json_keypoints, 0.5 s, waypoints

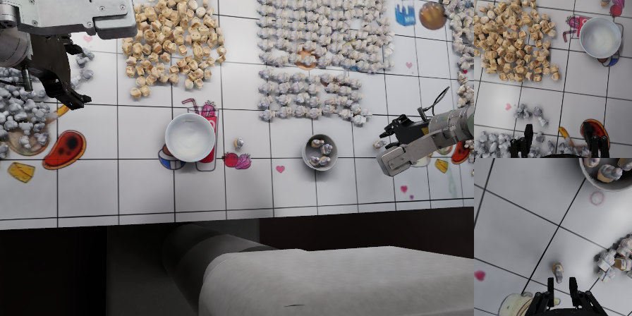R 271 -362 45, 1 0 -100, 88 48 1, 21. L 339 264 137, 8 -42 -90, -98 -19 0, 69. Camera 149 199 707, 11 -30 -95, -2 -95 30
{"right": {"points": [269.1, -362.0, 165.2, 252.8, -372.0, 44.9, 288.6, -352.3, 45.4]}, "left": {"points": [329.1, 314.4, 245.1, 295.0, 255.9, 136.5, 382.5, 272.5, 136.6]}}

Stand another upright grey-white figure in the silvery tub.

{"right": {"points": [267.7, -361.5, 156.3, 250.9, -371.6, 36.3, 285.8, -352.3, 36.4]}, "left": {"points": [329.0, 314.3, 245.1, 294.8, 255.9, 136.4, 382.9, 272.7, 136.6]}}
